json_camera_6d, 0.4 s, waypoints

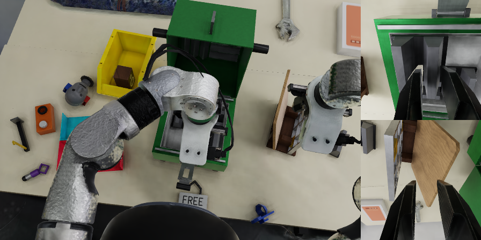R 237 -24 545, 3 16 99, -98 -18 6, 18. L 43 34 602, 10 45 89, -98 -14 17, 15. Camera 683, 0 -40 -92
{"right": {"position": [0.237, -0.024, 0.545], "rotation": [-0.192, 0.969, -0.155, -0.981, -0.185, 0.057], "gripper": 0.018}, "left": {"position": [0.043, 0.034, 0.602], "rotation": [-0.199, 0.884, -0.422, -0.975, -0.137, 0.173], "gripper": 0.015}}

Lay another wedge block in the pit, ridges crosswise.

{"right": {"position": [0.237, -0.025, 0.545], "rotation": [-0.191, 0.969, -0.154, -0.981, -0.184, 0.056], "gripper": 0.017}, "left": {"position": [0.043, 0.029, 0.602], "rotation": [-0.187, 0.895, -0.405, -0.978, -0.133, 0.158], "gripper": 0.000}}
